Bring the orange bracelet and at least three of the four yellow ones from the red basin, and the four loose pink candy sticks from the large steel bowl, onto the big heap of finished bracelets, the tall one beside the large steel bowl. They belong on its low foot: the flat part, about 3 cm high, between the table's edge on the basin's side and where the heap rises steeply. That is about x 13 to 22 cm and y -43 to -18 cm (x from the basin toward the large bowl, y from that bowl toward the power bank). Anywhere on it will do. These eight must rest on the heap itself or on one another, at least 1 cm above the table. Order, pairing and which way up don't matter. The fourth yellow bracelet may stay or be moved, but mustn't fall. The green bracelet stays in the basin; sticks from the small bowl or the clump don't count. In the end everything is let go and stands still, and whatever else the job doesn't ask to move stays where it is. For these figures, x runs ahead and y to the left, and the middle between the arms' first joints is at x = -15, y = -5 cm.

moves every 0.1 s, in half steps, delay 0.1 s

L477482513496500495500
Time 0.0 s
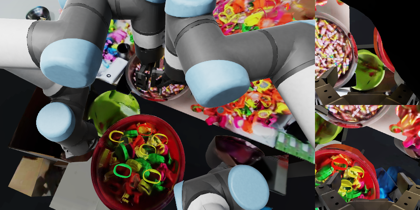C564 R511618318502600501600498496084 L492618332499600499464499407085

L455466523491498489500
L424444540486498483500
L409438547484498480500
L399432553484498480500
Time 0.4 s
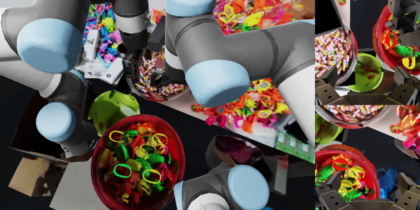C564 R511617318501600502600499496085 L483611336507600493464496407085

L399432553484498480500
L400432551484498480500
L399432550483498478500
L399432550483496478500
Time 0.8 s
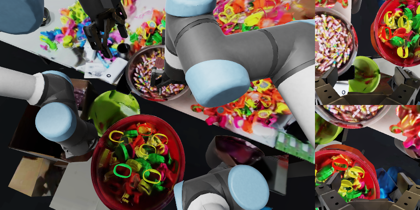C564 R511618318502600502600498496085 L466598346521596483464491407085

L399432550483496478500
L403436549482498481500
L407440546482498481500
L440464527488498489500
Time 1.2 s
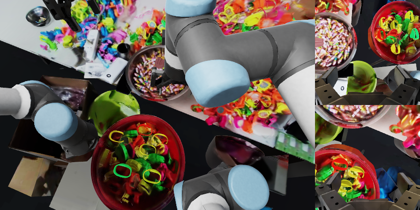C564 R511618318502600501600498496085 L449584355535590473464487408085

L472488510495498497500
L496506495
L498506497
L498506497
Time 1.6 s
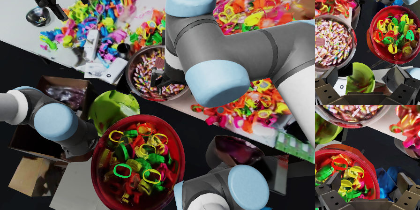C564 R511618318502600501600498496085 L444581358539587471464485408085

L496506498
L496504498
L498502497
L499502498
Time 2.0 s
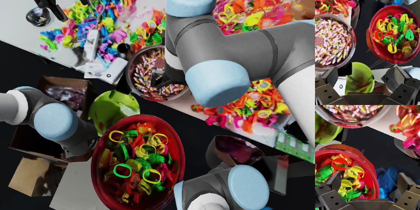C564 R511618318502600501600498496085 L443581357538588471464485408085

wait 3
R498506507500504500500
R492522529500512500500
R484546557500526500500
R476572583501538502500
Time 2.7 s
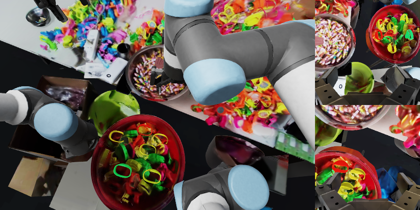C564 R510620321502600501600498491085 L443582357538588470464484408085

R472592596500550503500
R471610602500554503500
R473622598498558501500
R477628590498558501500
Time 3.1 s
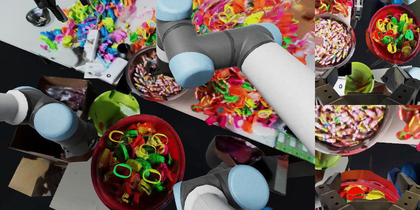C564 R506637338501600501592499462085 L443582357538588470464484408085

R480624575500554503500
R485612558500546503500
R490588542501536502500
R496556527500524500500
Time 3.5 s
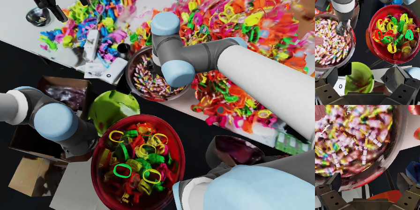C564 R502659351500600500576500435085 L443582357538588470464484408085

R499524511500512500500
R500506503
hold
hold
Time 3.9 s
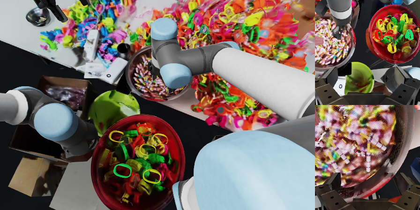C564 R502664353500600500570500429085 L443582357538588470464484408085

hold
R501508504500500500460
R504516505500500500460
R505520506500500500460
R507520505500500500460
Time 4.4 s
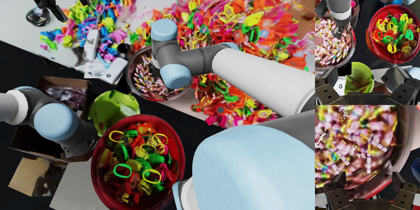C564 R502666354500600500570500429063 L443582357538588470464484408085

R505520506500500500461
R507522505500500500473
R505520506500502500486
R507520505
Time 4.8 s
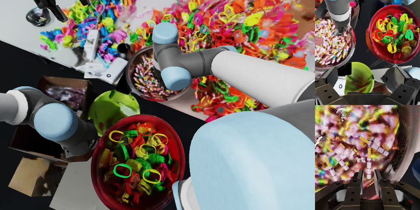C564 R503669355500600500570500429017 L443582357538588470464484408085

R504526505
R504532502
R501530502
R500520500
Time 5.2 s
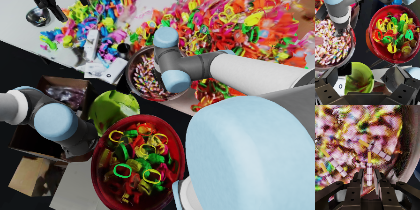C564 R503674355500600500569500428017 L443582357538588470464484408085

R500514500
R500508500
R500504500
R500502500500498500483
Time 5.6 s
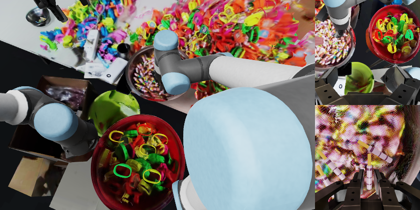C564 R504676355500600500569500428017 L443582357538588470464484408085

R500500500500498500483
R500498500500500500483
R500496500500500500493
R500474500500500500492
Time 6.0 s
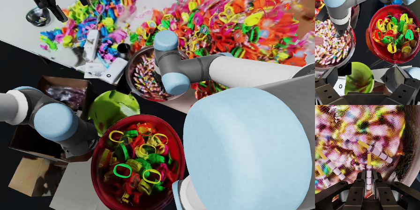C564 R504676355500600500570500428008 L443582357538588470464484408085

R500452500500500500492
R507436499503498500492
R516436498503494500492
R538432490504488499492
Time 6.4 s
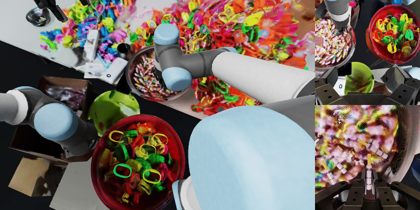C564 R504669354500600500570500429008 L443582357538588470464484408085

R554430485505482496492
R542454489505488496492
R517480496502494499492
hold
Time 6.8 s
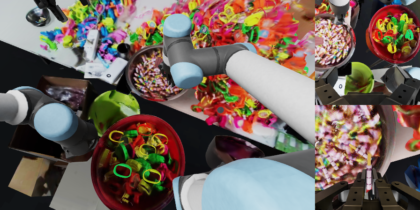C564 R512659352502600502576500435008 L443582357538588470464484408085

hold
hold
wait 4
R508500501503498500492
R527506499503494500492
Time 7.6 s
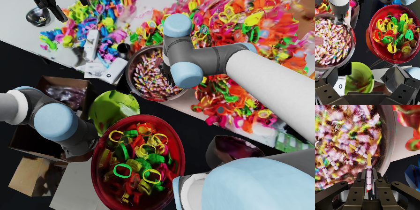C564 R512659352501600502576500435008 L443582357538588470464484408085

R552518494504486499492
R574528490504480499492
R589536483509474498492
R598540475509472498492
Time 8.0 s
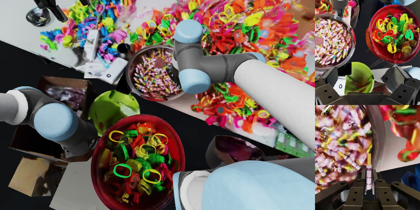C564 R521662351501600505582502442008 L443582357538588470464484408085

R599542467509470495492
R592540462508470494492
R583538459508472494492
R568534461506476495492
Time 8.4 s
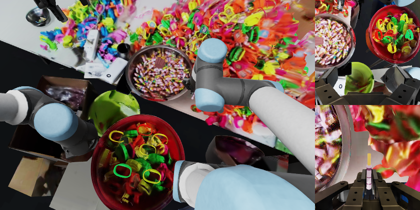C564 R539670346503599511591502459008 L443582357538588470464484408085

R552528469505480493492
R529516479503488495492
R513508490502494499492
R502502496
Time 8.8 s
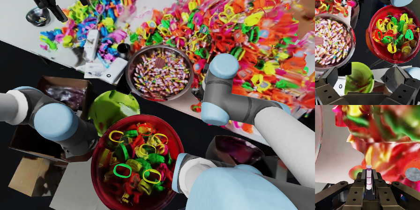C564 R548674341505599514595500469008 L443582357538588470464484408085

hold
hold
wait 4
R502510506
R504520515
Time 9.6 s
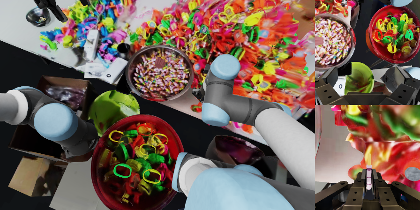C564 R548674340504599514595500469008 L443582357538588470464484408085

R504520515
R502520506
R501520502
R500520500
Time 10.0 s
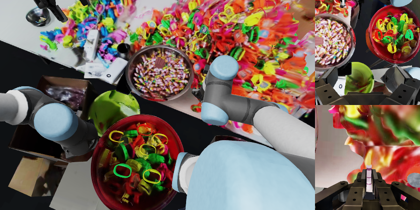C564 R548677342504599515595500469008 L443582357538588470464484408085

R501514502
R500506500499500498514
R500504500499500498509
R500500500500500500509
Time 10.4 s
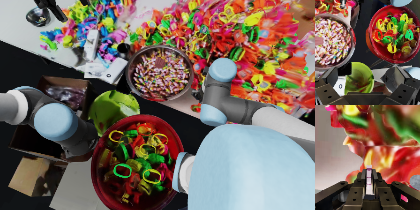C564 R548680342505599514595500469011 L443582357538588470464484408085

R501498502
R500476500
R500454500
R493430501499498498500
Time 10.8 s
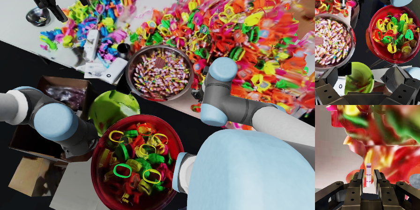C564 R548677342504599514595500469017 L443582357538588470464484408085

R487424500499494498500
R469420499497488500500
R456418497496482501500
R438424496493474501500
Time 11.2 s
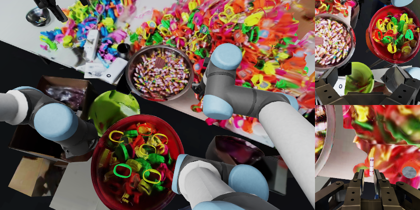C564 R545664342504599513597500474017 L443582357538588470464484408085

R431430494493470501500
R452458497496480501500
R479480499500492500500
hold
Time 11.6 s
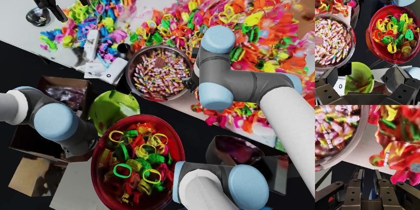C564 R535654341502600509599500488017 L443582357538588470464484408085

hold
hold
hold
R489504512497494500500
R462518538493480501500
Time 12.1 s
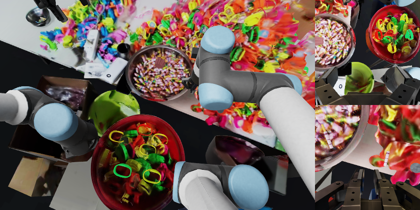C564 R535654341502599510599499488017 L443582357538588470464484408085

R422540570487460500500
R392564583487450500500
R386576575487450500500
R415562550490464500500
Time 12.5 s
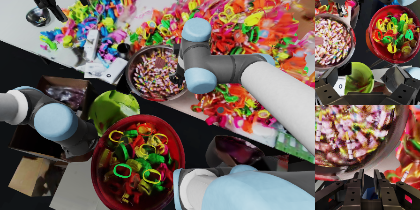C564 R521662352500600503599499512017 L443582357538588470464484408085

R457532524494482499500
R489508506
hold
hold
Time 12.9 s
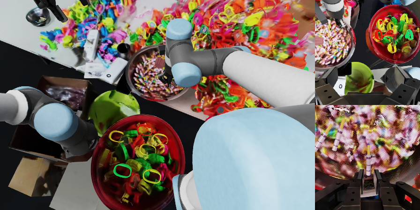C564 R513667357500600500597500523017 L443582357538588470464484408085

hold
R498512507
R497522512
R495530517
R496518511
R498520504
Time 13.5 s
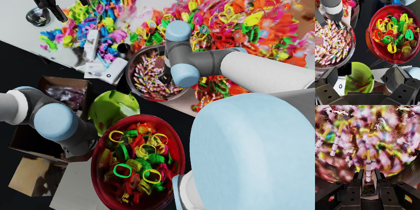C564 R513671359500600500597500523017 L443582357538588470464484408085

R498524501
R500528500
R500522500
R502516499
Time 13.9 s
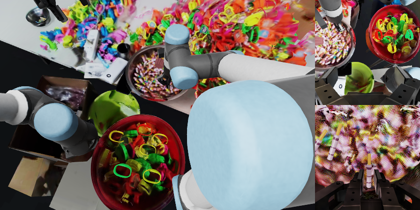C564 R512675359500600500597500523017 L443582357538588470464484408085

R502510499
R502506499
R500504497500500500483
R500504497500500500483
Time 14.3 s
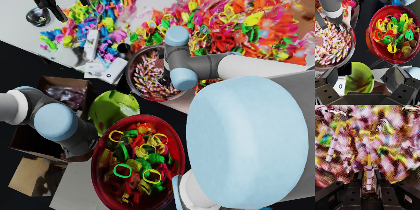C564 R512676359500600500597500523016 L443582357538588470464484408085

R502500499500502500484
R502494499498502501493
R500474500498500501492
R500452500500500500492
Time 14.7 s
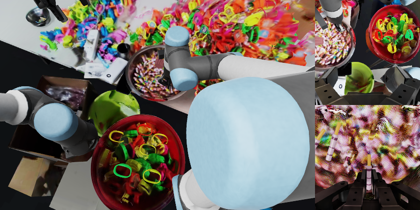C564 R512675359500600500597500523008 L443582357538588470464484408085

R507444499
R512450496503506500492
R527450489503510500492
R537446483506516501492
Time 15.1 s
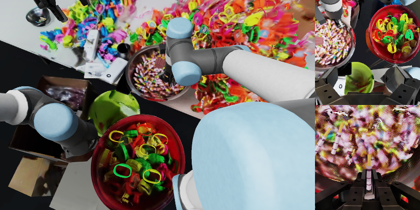C564 R514667358500600500598500521008 L443582357538588470464484408085

R532462485503512500492
R515484493503506500492
hold
hold
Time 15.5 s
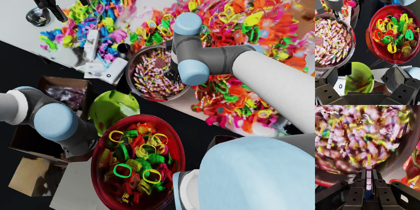C564 R518661356500600502599500516008 L443582357538588470464484408085

hold
hold
R520504497500506500492
R566518483506522501492
R618538462510542500492
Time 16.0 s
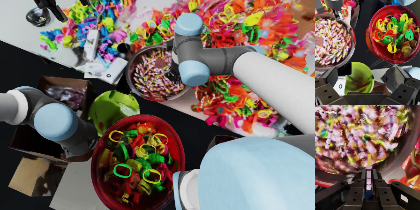C564 R520662356500600503599500513008 L443582357538588470464484408085

R651552439516556500492
R648558423517558499492
R621552421516552498492
R576538442510536497492
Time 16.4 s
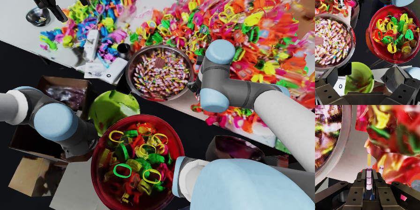C564 R545671344502599511598500481008 L443582357538588470464484408085

R534516475504518499492
R509504495
hold
hold
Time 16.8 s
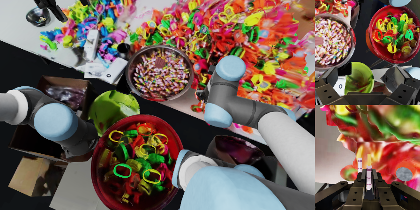C564 R552674339505599514595500469008 L443582357538588470464484408085

hold
R502510506
R506520513
R504520512
R502520506
R498520501
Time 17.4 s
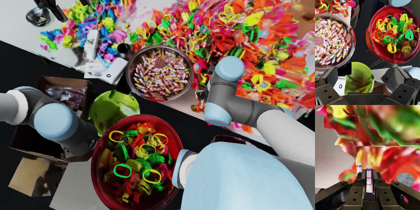C564 R553677341505599514595500469008 L443582357538588470464484408085

R500520500
R499514498
R499508498500500500514
R499504498500500500509
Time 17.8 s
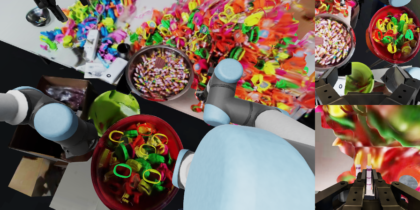C564 R553679341505599514595500469008 L443582357538588470464484408085

R499500498500500500509
hold
R499478498
R499454498
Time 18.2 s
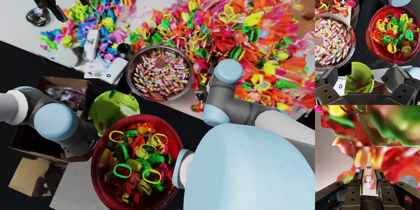C564 R553679341505599514595500469017 L443582357538588470464484408085

R493442503
R488450507500498500500
R472452512498496501500
R460446517
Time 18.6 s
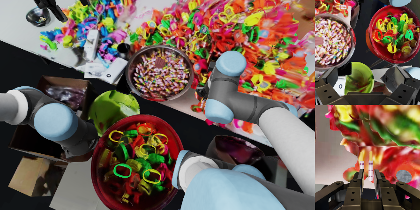C564 R551671341505599514595500469017 L443582357538588470464484408085

R467462513
R486482508
hold
hold
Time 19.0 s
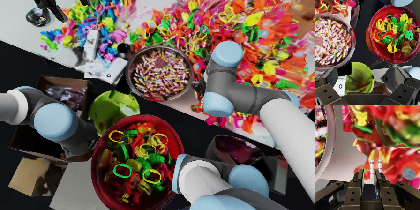C564 R547665343504599513596500470017 L443582357538588470464484408085

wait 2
R483494514497496500500
R438488547493492503500
R370488584488486504500
R307498601485482507500
R267516589483480504500
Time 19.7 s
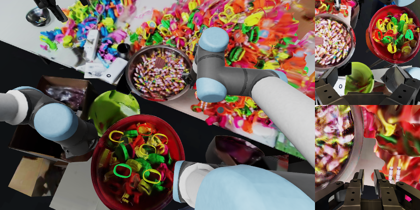C564 R532663353501600509597501476017 L443582357538588470464484408085

R274528560484484502500
R333528528489488499500
R421516507494494499500
R479506499
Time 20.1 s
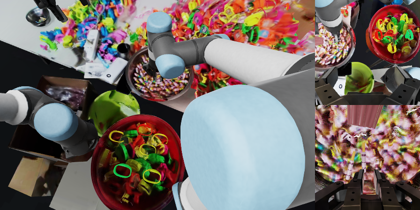C564 R497667364500600500599500485017 L443582357538588470464484408085

hold
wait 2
R499514498
R500526500
R500530500500498500500
